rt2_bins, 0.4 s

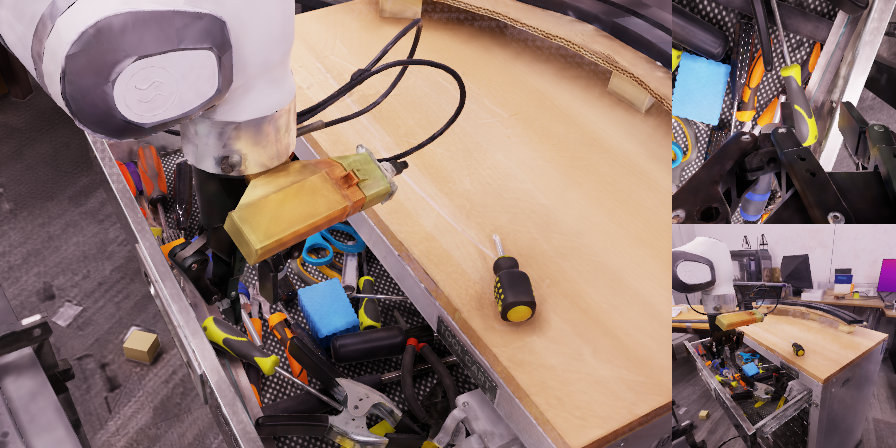R 381 -27 -6, -5 -5 -100, -99 -15 6, 38. Camera 189 -477 539, 39 62 -68, 85 -53 0

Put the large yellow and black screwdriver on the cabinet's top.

0 128 130 116 132 125 151 145
